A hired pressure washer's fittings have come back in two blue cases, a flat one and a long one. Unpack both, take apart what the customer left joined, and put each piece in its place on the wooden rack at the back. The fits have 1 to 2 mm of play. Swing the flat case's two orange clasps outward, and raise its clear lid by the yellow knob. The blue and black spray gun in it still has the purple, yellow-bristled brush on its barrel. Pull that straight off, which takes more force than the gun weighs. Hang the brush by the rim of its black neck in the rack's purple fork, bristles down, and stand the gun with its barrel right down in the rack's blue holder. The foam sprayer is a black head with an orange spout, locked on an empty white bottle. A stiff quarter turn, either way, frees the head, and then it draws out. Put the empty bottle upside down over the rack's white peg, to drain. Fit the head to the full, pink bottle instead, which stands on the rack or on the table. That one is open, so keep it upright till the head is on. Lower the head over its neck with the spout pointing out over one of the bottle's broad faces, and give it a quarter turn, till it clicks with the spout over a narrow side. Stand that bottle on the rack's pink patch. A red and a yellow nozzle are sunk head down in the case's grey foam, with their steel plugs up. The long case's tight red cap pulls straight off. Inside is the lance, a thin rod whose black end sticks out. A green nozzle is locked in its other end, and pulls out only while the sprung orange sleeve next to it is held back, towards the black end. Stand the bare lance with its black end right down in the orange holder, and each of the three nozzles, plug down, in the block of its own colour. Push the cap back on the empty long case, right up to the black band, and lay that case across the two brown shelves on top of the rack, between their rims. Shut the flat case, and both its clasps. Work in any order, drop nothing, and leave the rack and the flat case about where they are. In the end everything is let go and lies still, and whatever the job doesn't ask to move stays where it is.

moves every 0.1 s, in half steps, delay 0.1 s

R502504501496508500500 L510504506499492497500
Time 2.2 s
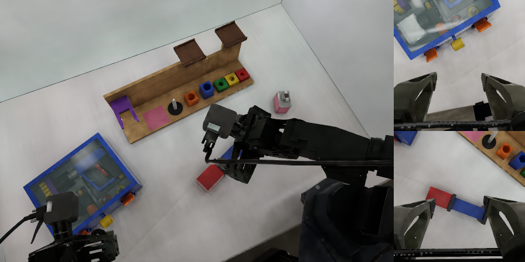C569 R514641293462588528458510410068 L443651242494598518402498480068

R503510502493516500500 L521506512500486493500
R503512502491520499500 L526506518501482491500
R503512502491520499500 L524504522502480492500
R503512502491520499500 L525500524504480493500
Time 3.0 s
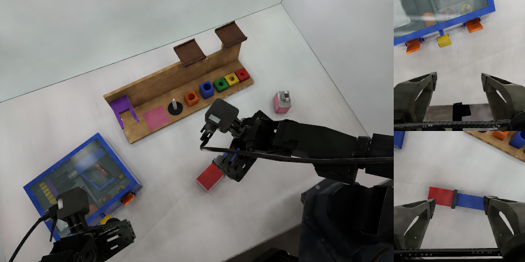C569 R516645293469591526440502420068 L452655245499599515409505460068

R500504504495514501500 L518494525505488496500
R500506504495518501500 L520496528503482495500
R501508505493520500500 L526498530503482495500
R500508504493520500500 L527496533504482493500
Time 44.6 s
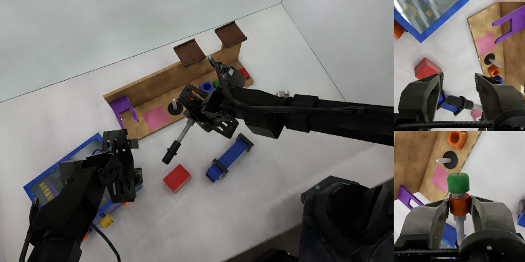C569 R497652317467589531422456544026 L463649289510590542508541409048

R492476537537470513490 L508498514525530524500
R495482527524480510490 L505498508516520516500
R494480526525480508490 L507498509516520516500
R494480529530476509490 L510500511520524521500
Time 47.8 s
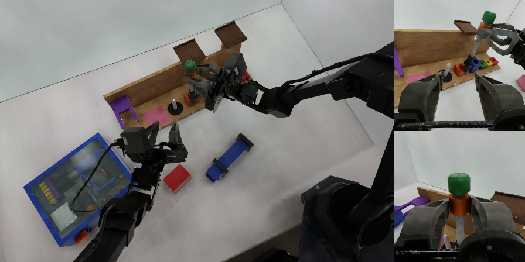C569 R493645347412505547453493412026 L481654314519530593406531510048

R497488510509498508490 L508494514515508509500
R496488507504498505490 L509494517517508510500
R496488507 L509494517519508511500
R498488508 L509492517519508511500
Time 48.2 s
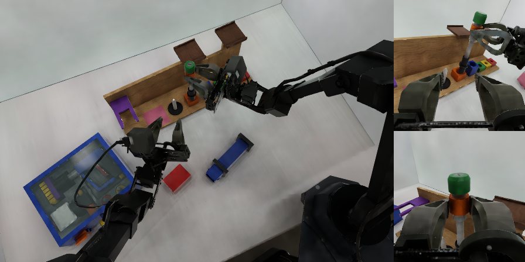C569 R492645347411501545455497411026 L483654316523524594405524517048

R499490509 L504494512514506508500
R500492504 L503494511514504508500
R501494503 L500494512515504509500
R499496502 L502492513515504509500
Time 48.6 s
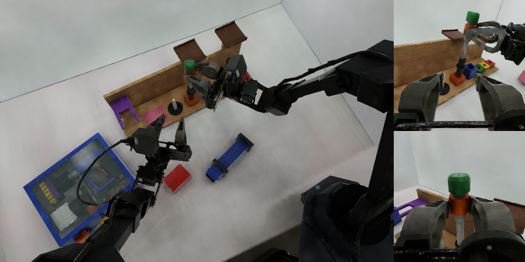C569 R492644348411499545455498411026 L484655317526518595404518522048

R501496503 L501492514516504508500
L501492514516504508500
L497492512515504506500
L496492511515504506500
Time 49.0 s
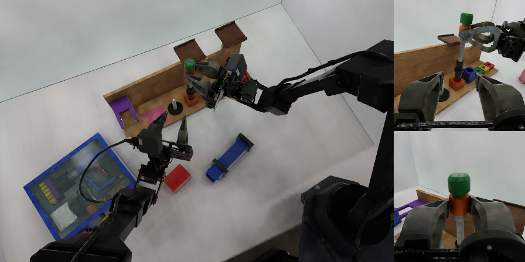C569 R492644348411499545455497411026 L486655319529511595405511528048

L497492512516504508500
L497492512518504509500
L499492513518502509500
L497492512518502509500
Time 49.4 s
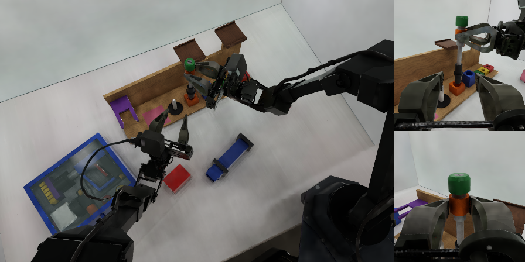C569 R492644348411499546454497411026 L487655320531506595405505531048

L497490510515502506500
L494490506508500502500
L493492503
L492492505
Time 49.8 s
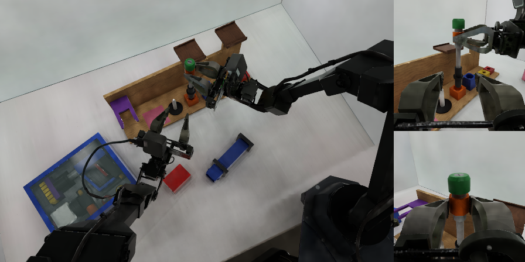C569 R492644348411499546454497411026 L487655321532501595405501532048

L492492505
L493492503
L492494502
L495494501
L497496501
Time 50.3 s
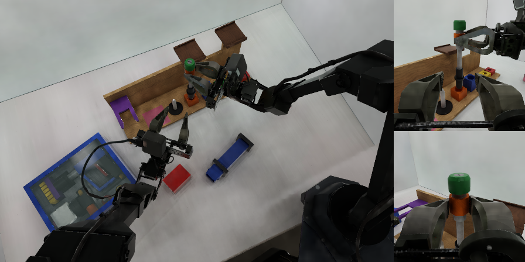C569 R492644348411499546454497411026 L487654322532501595405501532048

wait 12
R501504503
R502506504
R501506503
R502506504
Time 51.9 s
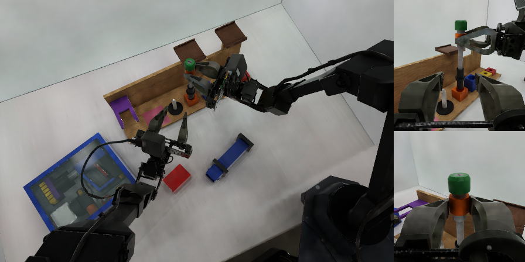C569 R492644348411499545455497411026 L486654322532500595405501532048

R501506503
R501510503
R501514503
R501512503
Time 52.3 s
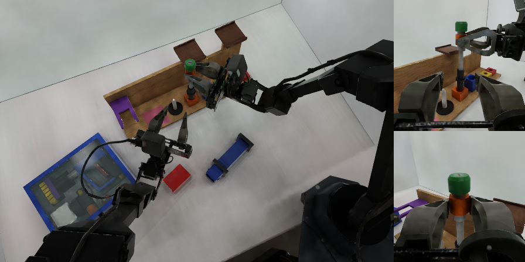C569 R493645348411499545455497411026 L486654322532500595405501532048

R501510505
R500510504
R500510504
R500510504
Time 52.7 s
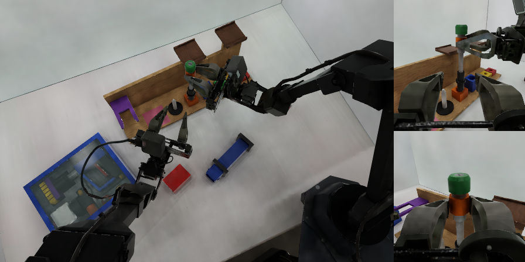C569 R493646348411499545455497411026 L486654322532500595405500532048

R500512504
R500512504
R499514502
R499514502
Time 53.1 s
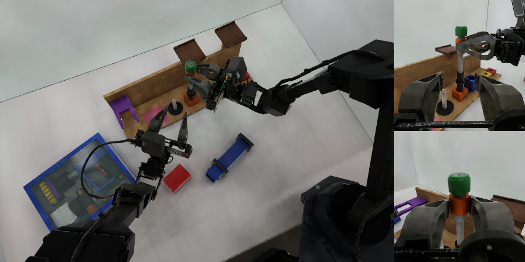C569 R493647349411498545455497411026 L486654322532500595405500532048

R499520502
R499524502
R499526502
R499526502
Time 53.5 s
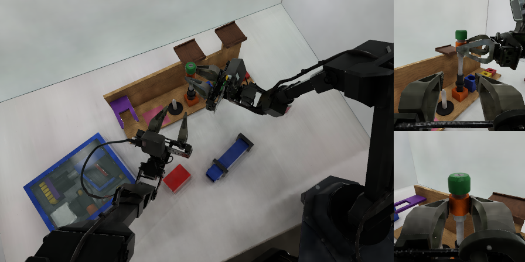C569 R493650349411498546454497411026 L486654322532500595405500532048

R499524502
R497524501
R497516501
R498510499
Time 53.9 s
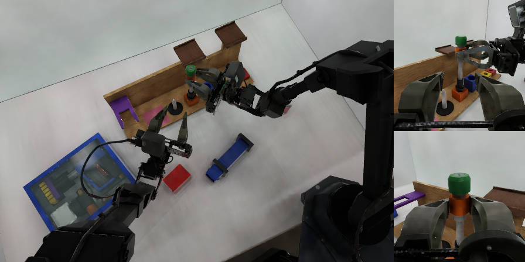C569 R493652349411499546454497411026 L486654322532500595405500532048

R500508500
R498506499
R498506499
R498506499
R497504501
R498504499
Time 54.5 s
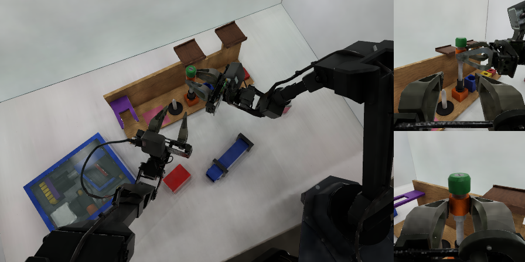C569 R493653349411499546454497411026 L486654322532500595405500532048

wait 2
R498502499500500500524
R498502499500500500524
R498502499500500500519
hold
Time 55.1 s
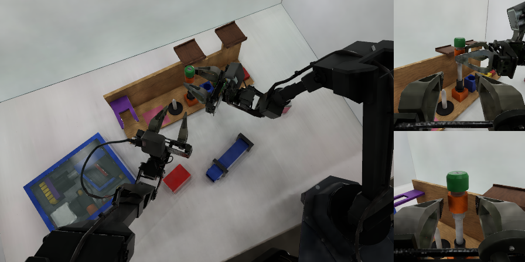C569 R493654349411499546454497411046 L486654322532500595405500532048

hold
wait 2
R510498494
R523500488
R532502486
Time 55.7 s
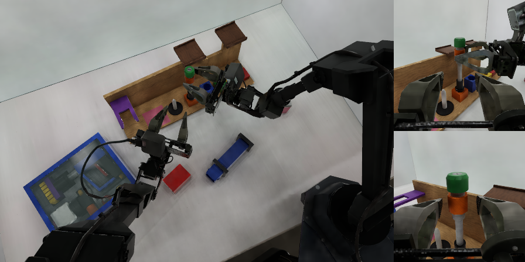C569 R493653349411498545455497411048 L486654322532500595405500532048

R537500485
R539496489
R538492488
R527490493
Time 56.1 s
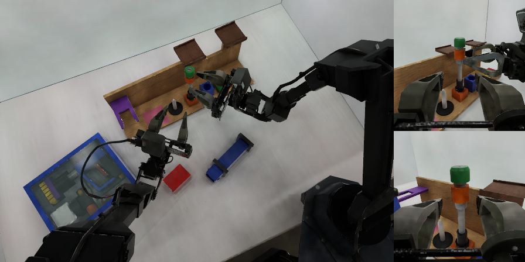C569 R497655346411499545455497411048 L486654322532500595405500532048

R518492497
R518486490497500498500
R523478486490498497500
R528474484489498496500
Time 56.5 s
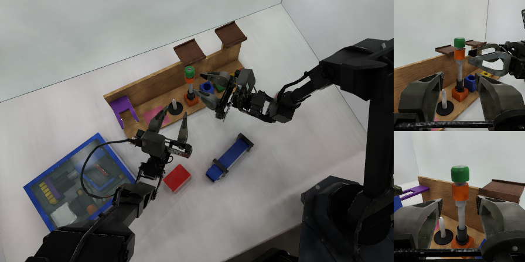C569 R499654345410499545455496411048 L486654322532500595405500532048

R524480487490498497500
R522484487491498495500 L504502512500500500505
R519484488490496494500 L507500523500500500505
R522480487490498494500 L509502531
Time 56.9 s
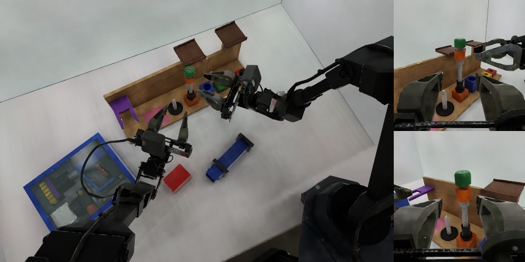C569 R502651342409504542457493410048 L486653323531500595405500531051

R523480488490498494500 L514508532
R523482488490498494500 L517512534
R522484487490496494500 L515512533
R522486487491496495500 L515512530
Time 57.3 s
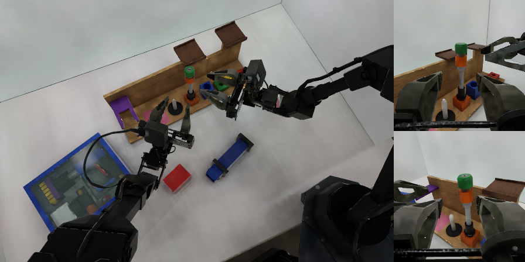C569 R504648341409509540460489409048 L488652328531499595405499531052

R519486492491496492500 L515514530
R516484493490496489500 L515512533
R515482495492496486500 L514512534
R514484497494496487500 L515510533
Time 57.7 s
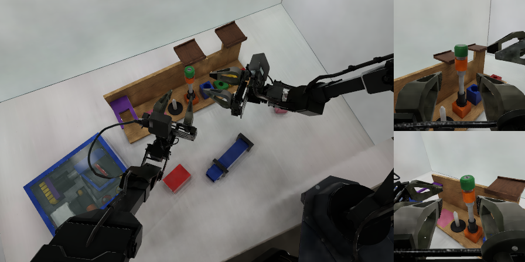C569 R506645339408516536462486408048 L490653334531499595405499531052

R514484497493496489500 L515512530
R513484501494498490500 L516512528
R510486503498498492500 L512510519
R503484511498498487500 L508510510
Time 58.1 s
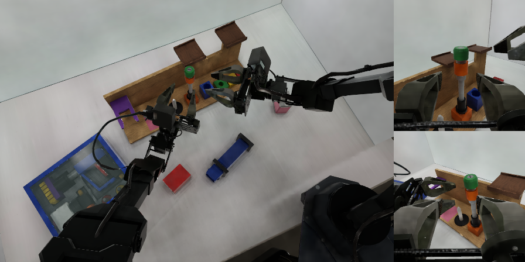C569 R507643338408524532464484408048 L491653339531499595405499531052

R500484516499496483500 L504510505
R498480520500496481500 L504508505
R497482517500496481500 L505508503
R494486515501498482500 L503510502
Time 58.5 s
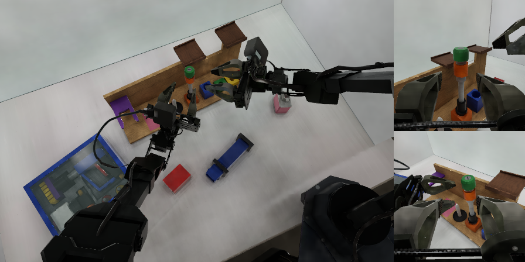C569 R507642340410533529465485407048 L492653339531500595405499531052

R490488513503498483500 L504506500
R490488513504500486500 L503502502
R491488511503500488500
R493488512503500488500
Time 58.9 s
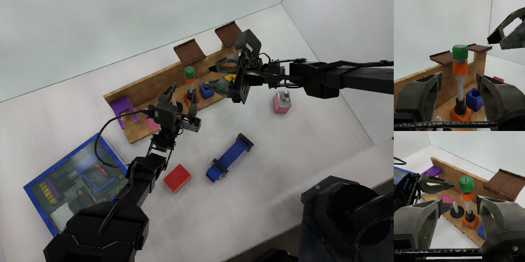C569 R505641341414542527465489407048 L492654340531500595405500531052

R494488515504500489500
R493488512504500489500
R496488511504502493500
R496488511504504493500
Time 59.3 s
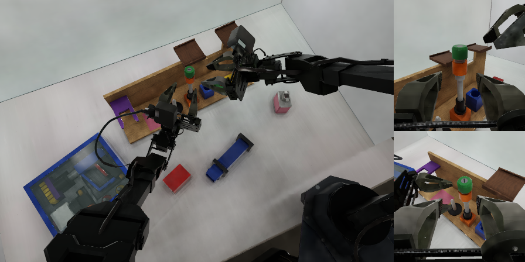C569 R504641342417548527465491407048 L492654340531500595405500531052

R495490513503504490500
R492488514505504487500
R491488511505504487500
R490488513505504487500
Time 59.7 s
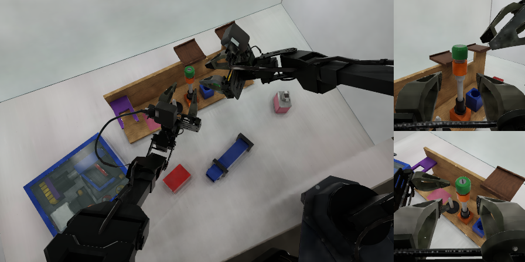C569 R503642343420554529463494407048 L492654340531500595405500531052

R492488514505504487500
R496486511505504491500
R498488511505504496500
R499486509
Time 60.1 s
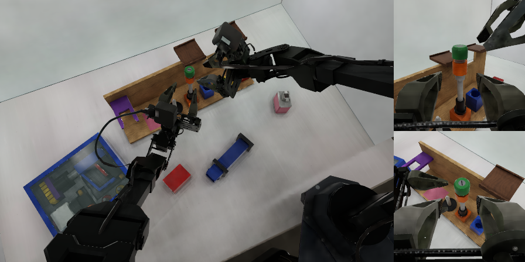C569 R502642344425559530461498408048 L492654340531500595405500531052

R501486510
R499484509
R499484509
R500490507
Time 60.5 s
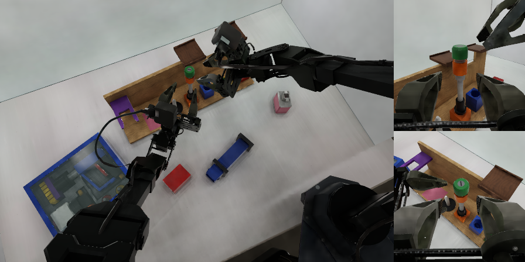C569 R502641344425559531461499408048 L492654340531500595405500531052

R500494504
R501496503
hold
hold
